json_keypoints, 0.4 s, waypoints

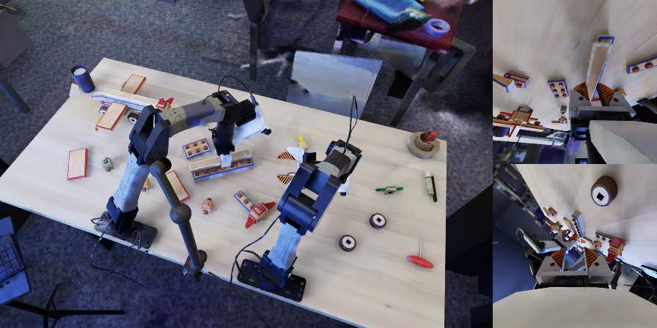R 310 -176 149, 15 86 -49, -73 -24 -64, 51. L 326 40 71, -8 12 -99, -83 -56 0, 31. Camera -246 -248 1037, 51 17 -85, 32 -95 0
{"right": {"points": [292.5, -279.4, 207.3, 335.7, -167.6, 171.6, 284.1, -184.3, 126.5]}, "left": {"points": [335.7, 25.2, 189.3, 305.1, 25.5, 70.5, 347.0, 54.1, 70.6]}}

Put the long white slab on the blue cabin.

{"right": {"points": [292.5, -279.4, 207.4, 336.0, -167.5, 171.9, 283.9, -184.4, 126.3]}, "left": {"points": [328.7, 13.3, 190.2, 310.4, 23.2, 71.6, 326.9, 34.5, 71.7]}}
